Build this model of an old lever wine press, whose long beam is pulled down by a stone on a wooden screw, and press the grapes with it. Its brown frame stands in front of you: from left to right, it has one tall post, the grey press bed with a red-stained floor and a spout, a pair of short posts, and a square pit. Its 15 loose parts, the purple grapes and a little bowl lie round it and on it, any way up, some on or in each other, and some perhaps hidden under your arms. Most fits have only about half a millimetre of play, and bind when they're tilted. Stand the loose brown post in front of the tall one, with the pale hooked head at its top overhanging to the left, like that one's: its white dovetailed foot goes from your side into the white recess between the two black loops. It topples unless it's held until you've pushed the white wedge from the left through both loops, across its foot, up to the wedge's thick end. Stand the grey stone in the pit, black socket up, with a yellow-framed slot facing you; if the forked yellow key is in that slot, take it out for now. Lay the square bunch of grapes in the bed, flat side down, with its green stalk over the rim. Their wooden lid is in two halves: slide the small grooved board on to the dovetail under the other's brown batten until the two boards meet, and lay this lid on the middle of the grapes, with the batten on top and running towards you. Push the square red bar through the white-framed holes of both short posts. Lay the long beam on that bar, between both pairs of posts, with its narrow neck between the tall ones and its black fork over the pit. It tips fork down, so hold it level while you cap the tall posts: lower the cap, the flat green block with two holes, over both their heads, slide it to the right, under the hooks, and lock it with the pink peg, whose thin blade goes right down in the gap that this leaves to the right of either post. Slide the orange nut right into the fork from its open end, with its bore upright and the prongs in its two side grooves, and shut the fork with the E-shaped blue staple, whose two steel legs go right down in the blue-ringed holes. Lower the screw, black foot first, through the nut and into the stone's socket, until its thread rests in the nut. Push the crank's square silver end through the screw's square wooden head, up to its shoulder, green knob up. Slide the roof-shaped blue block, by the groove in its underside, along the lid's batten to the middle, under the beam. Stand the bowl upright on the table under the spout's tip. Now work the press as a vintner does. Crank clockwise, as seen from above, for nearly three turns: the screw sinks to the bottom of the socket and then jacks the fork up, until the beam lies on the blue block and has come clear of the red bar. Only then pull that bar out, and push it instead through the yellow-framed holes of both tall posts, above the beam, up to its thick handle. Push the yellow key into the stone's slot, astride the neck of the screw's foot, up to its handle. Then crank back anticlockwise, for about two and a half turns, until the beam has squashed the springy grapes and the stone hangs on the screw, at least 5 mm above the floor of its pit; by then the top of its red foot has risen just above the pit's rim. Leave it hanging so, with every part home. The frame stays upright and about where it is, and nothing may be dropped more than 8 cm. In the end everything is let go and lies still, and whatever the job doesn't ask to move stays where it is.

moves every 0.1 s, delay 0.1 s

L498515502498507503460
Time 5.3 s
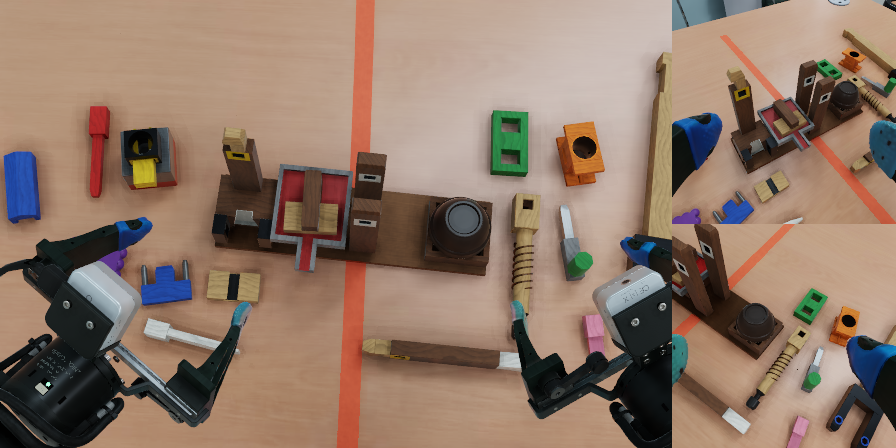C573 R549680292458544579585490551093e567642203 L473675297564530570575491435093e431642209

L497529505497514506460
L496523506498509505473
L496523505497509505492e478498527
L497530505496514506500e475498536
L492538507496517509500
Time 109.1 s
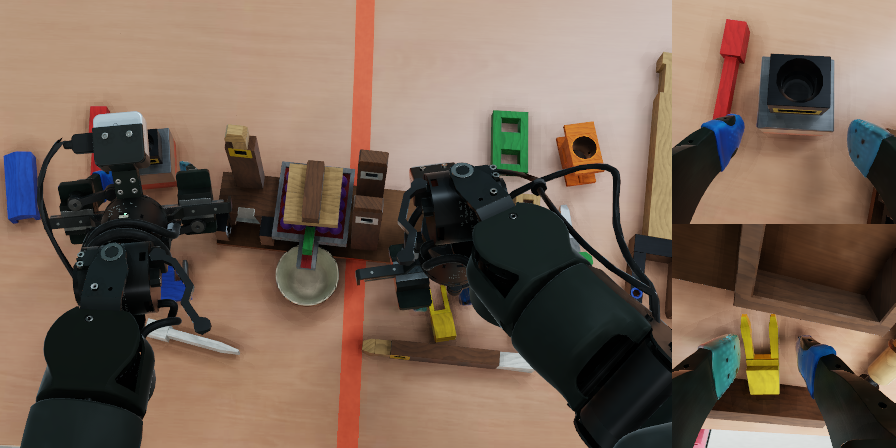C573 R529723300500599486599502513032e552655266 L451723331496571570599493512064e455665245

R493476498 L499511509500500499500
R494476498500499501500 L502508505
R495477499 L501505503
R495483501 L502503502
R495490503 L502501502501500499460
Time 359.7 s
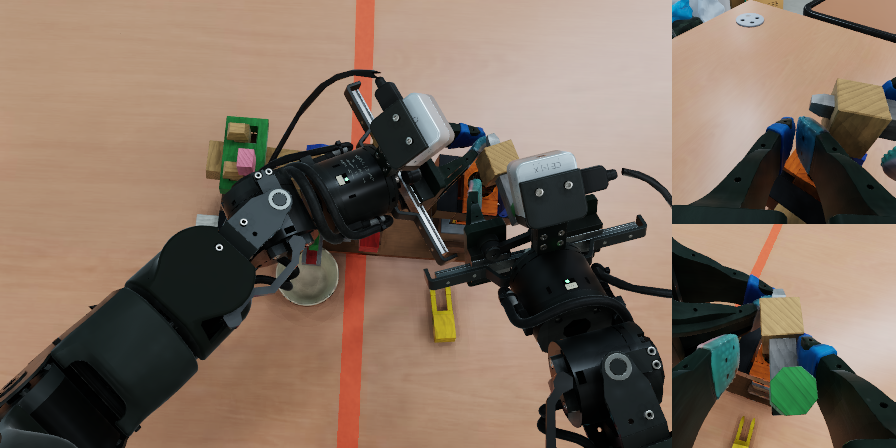C573 R534679311475546585596500529032e562656220 L531688328588527540543492410000e454660263

R502496497503499501500 L491498503
R503492494507497502500 L484496503501498500500
R503492491508497503500 L474492497
R503493491507497503500 L466490492
R502497493504498501500 L475491494
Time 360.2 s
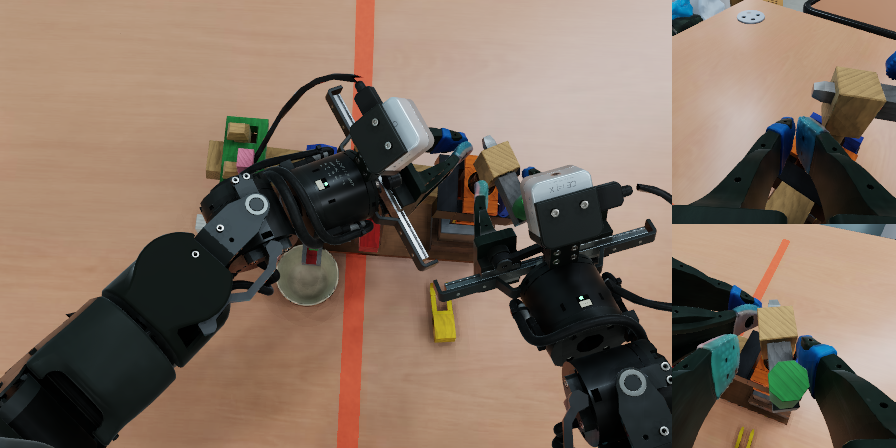C573 R535675309469535588594501533032e563654217 L524687325588527540543492410000e449659260

R503500495502499500500 L483481497502499499540
R502500496 L486468498503499498540
R503501496501499500500 L482462499504498497530
R502501497 L476473492504498497510
R502502498 L469484487504498497500
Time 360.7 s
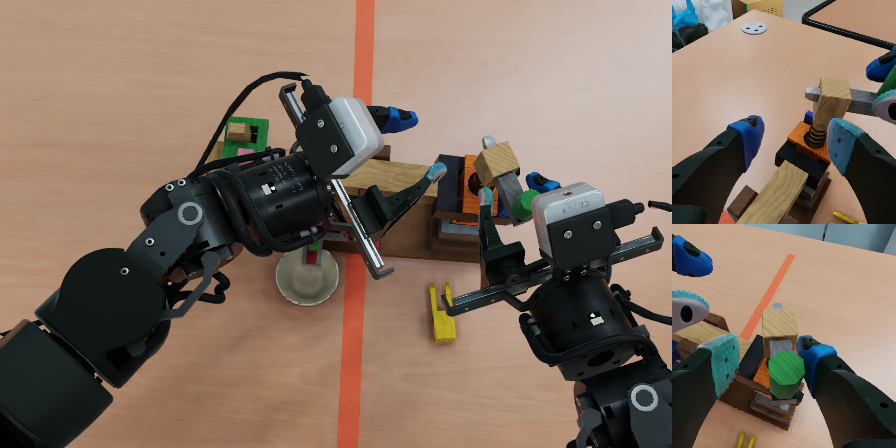C573 R536674308467530589594500535032e564652215 L516675321589524540542493410040e439657255

R501502499 L465492484503499498500
R501502499 L477493491
R501502499 L477495491502499498500
R501502499 L471495488503498497500
R501502499 L463500485503498498500
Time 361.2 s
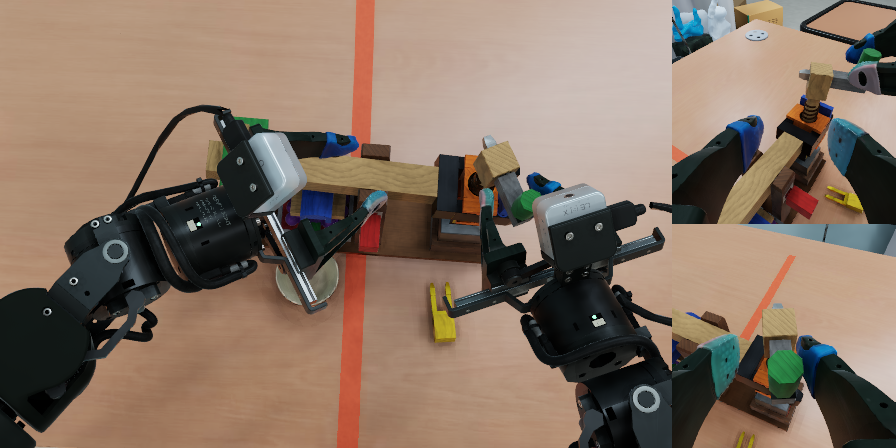C573 R536674308467531589594500535032e565652214 L503674314589520541543494410040e428652247

L476499490
L477501490e483482492
L471500488503499498500e481477491
L464505484503499499500
L477504490
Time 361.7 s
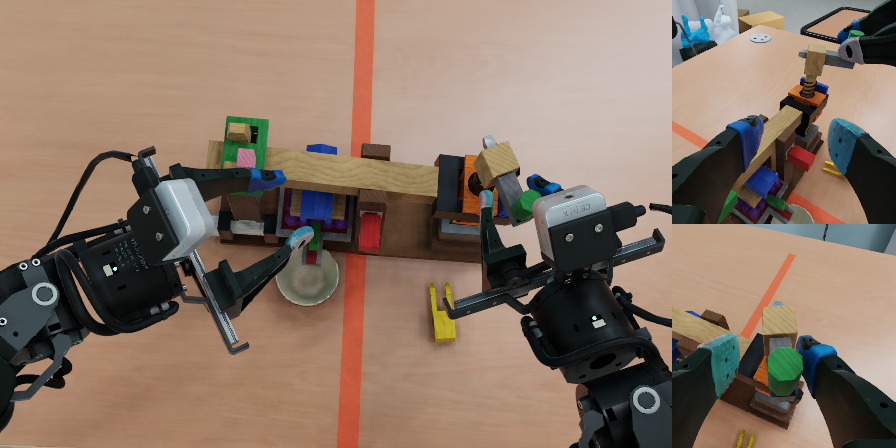C573 R536674308467531589594500535032e565652214 L490674307590514541542495409040e419643241

L476505491501498500500
L470504489503498498500
L465510487
L474507492
L479504494503499500500
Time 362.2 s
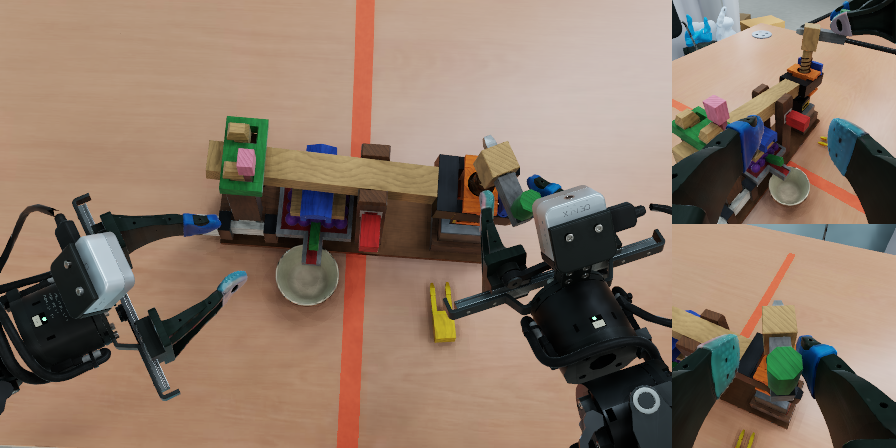C573 R536675308467531589594500535032e565652214 L479677301590513542543494410040e415637237

L480502494504499499500
L480503495
L484502496
L487501498
L488500499
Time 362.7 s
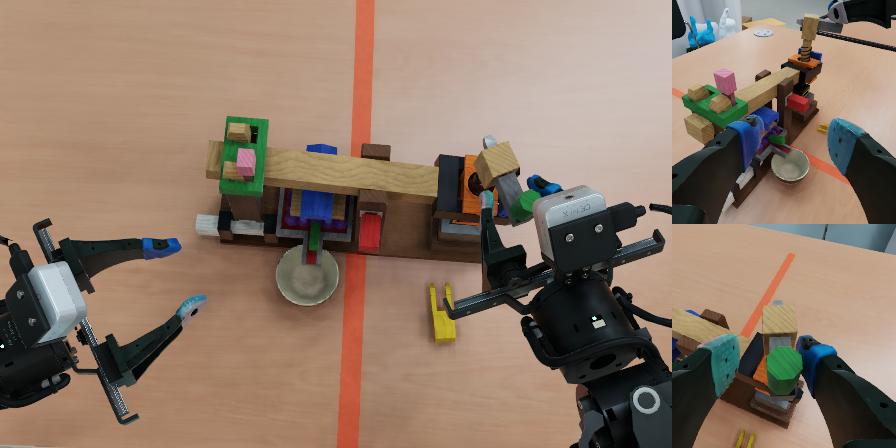C573 R536675308467531589594500535032e565652214 L472679297590511542543495410040e414634236

L489500499503499500500
L490500499503499500500
L490500499e497495504
L491500499e497494504
L493499501
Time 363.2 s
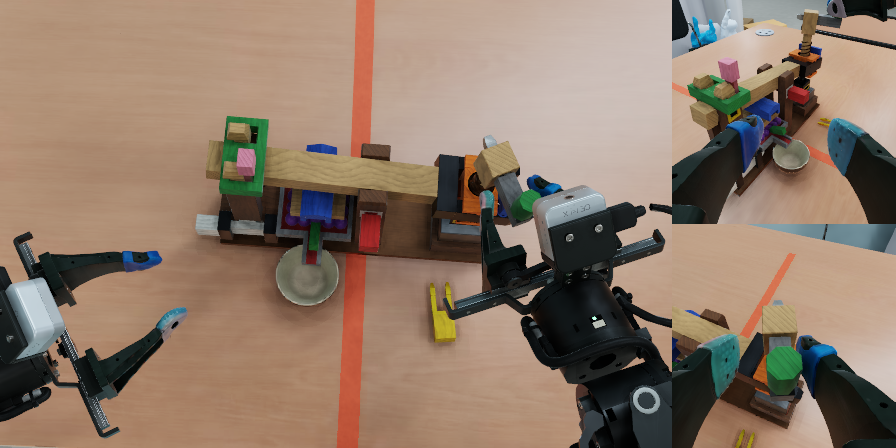C573 R536675308467531589594500535032e565652214 L468681295590510542543495410040e413633236

L495497504
L496496504
L497496504
L497496503
L497497503
L498497503
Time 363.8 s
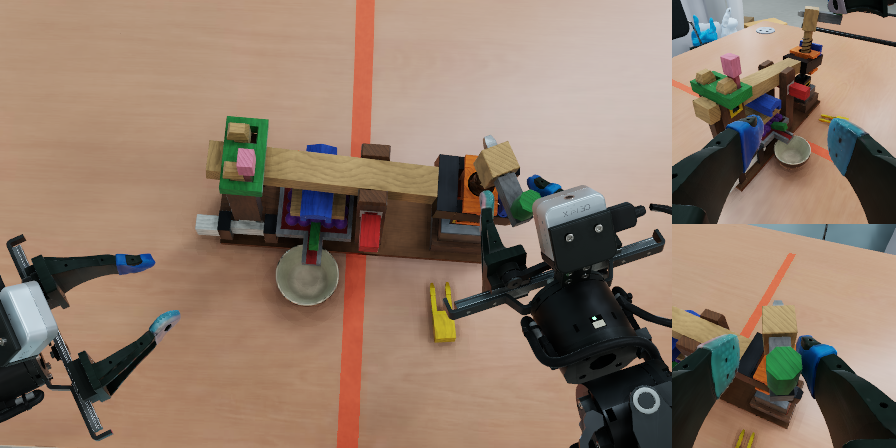C573 R536675308467531589594500535032e565652214 L467681295590510543543496410040e413632237

L499498502
hold
hold
hold
R504501499
R507503497
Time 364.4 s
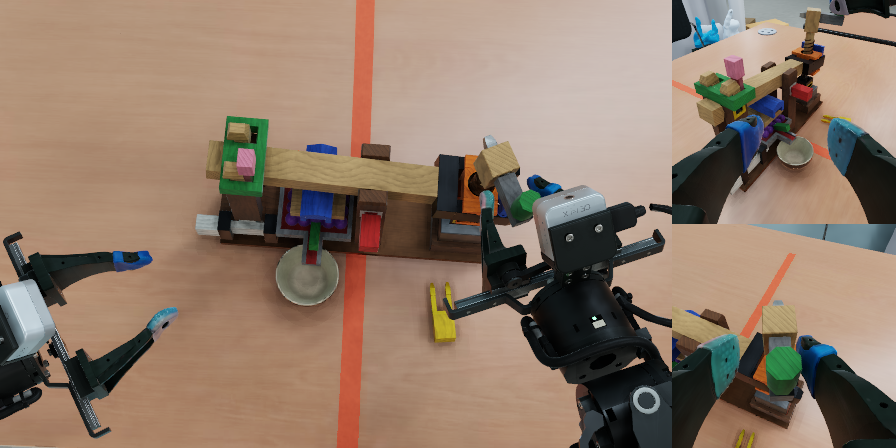C573 R536675308467531589594500535032e565652214 L467681295590510543544497410040e412632237

R507503497
R505502497
R502500499500500500495
R500500500500500500495
R499499500500500500494
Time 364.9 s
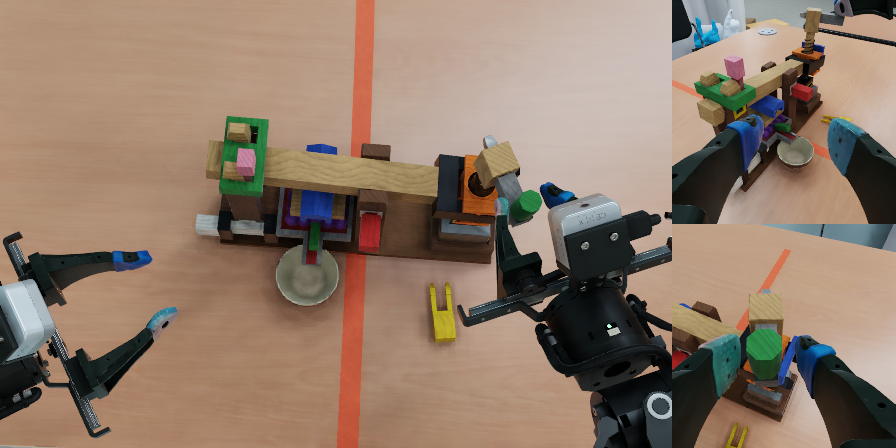C573 R539676307467531589594500535029e566651213 L467680295590510543544497410040e412632237

R499499500501500500494
R499499500501500501494
R499500500500500501494
R500501500500500500494
R500500500500500500494
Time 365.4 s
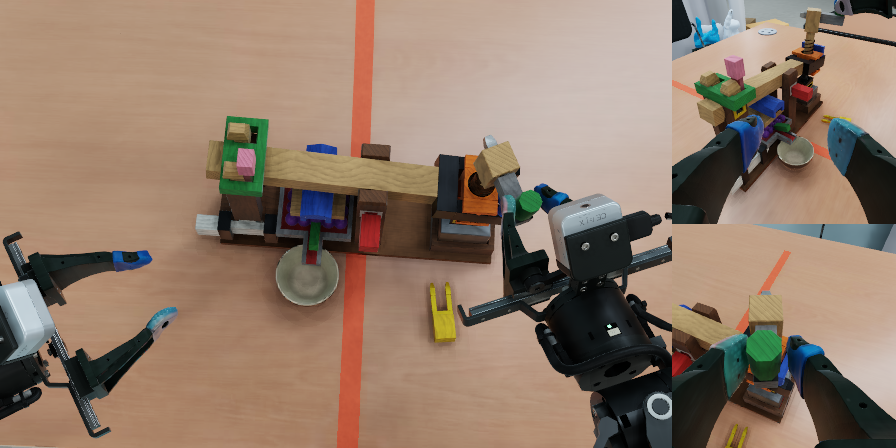C573 R539675307467531589594500534019e566651213 L467680295590510543544497410040e412632237

R500500500500500500494
R499500500500500500494
R499500500500500500495
R500499500500500500495
R487496503501500500507
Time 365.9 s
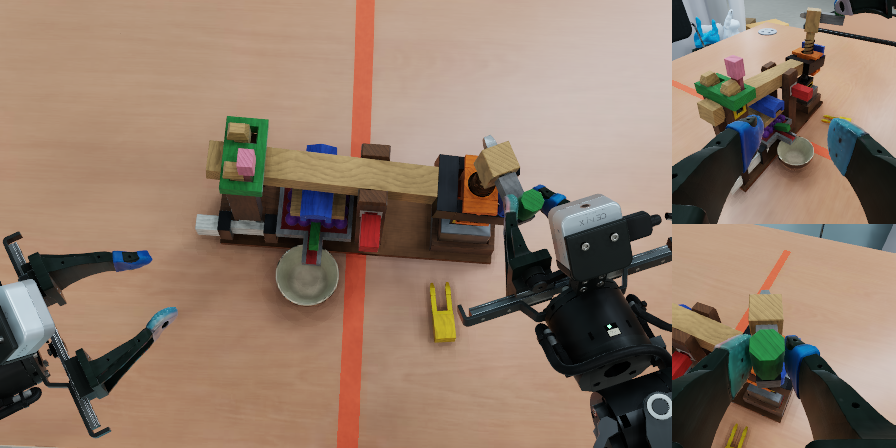C573 R539676307467531589594500534017e565652214 L467680295590510543544497410040e412632237

R473493505
R469497506
R474500506
R480501510
R481501513
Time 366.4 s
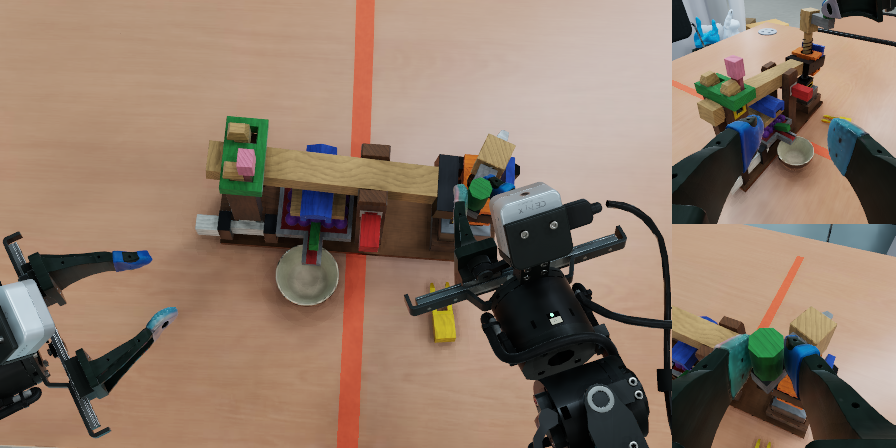C573 R527675309467531589594500535017e560656217 L467680295590510543544497410040e412632237

R485499518
R487499520
R492500522
R495500523500500501500
R502500523
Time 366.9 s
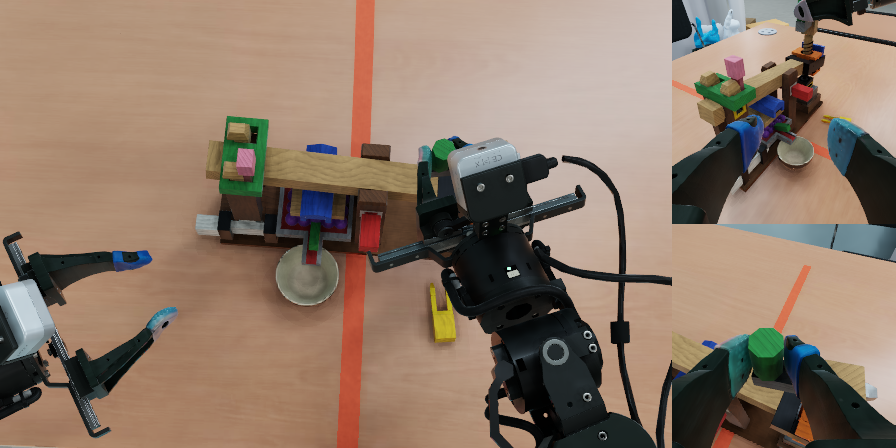C573 R522675319468530590594500534017e556660226 L467680295590510543544497410040e412632237

R507500523
R507500514
R509500511
R510500511
R512500512
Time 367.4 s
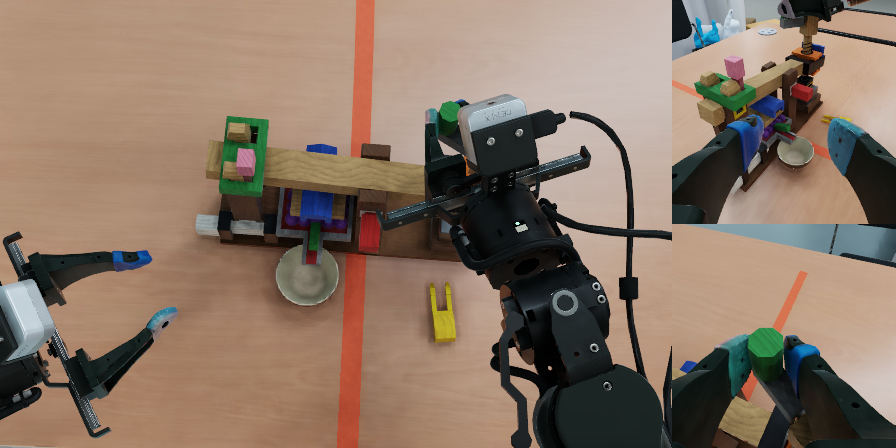C573 R525676326467530589594501535017e555662232 L467680295590510543544497410040e412632237

R508499508
R507499505
R508499504
R510500504
R509500504
